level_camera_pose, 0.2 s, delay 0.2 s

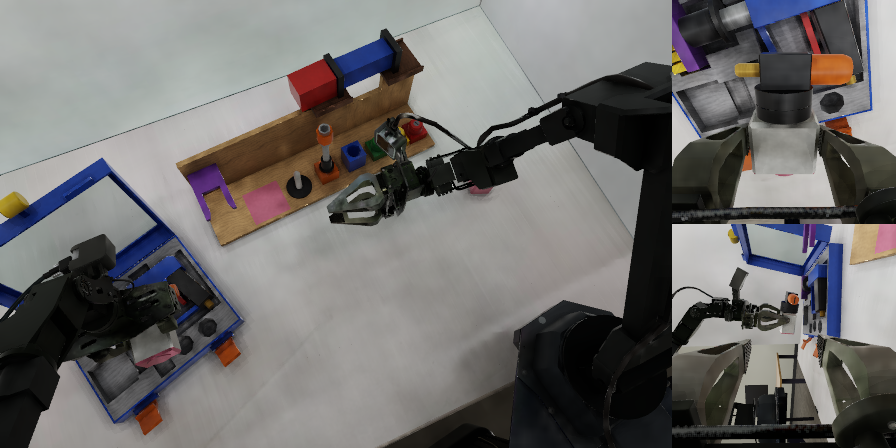R -5 619 253, -95 9 -31, 7 99 8, 55. L -282 651 73, 3 100 -6, 91 0 42, 58. Camera 763, -1 94 35, 100 1 0
R499655313405509469507599508055 L429663268503600494591500542058

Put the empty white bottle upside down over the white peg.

R495653311406501465502600497054 L434660273502600496583501556016
